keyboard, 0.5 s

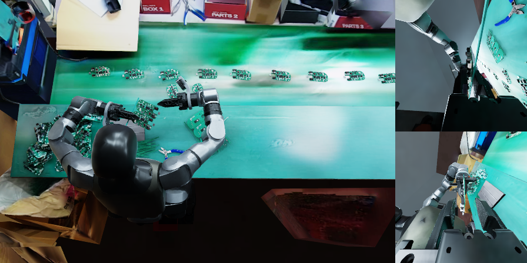R -131 1186 477, -99 11 -9, 7 94 35, 36. L -222 1207 430, 97 -1 -26, 10 93 35, 7. Camera 1360, 0 95 30, 100 0 0

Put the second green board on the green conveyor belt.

R> a38 f2 s4 x6 L> x7
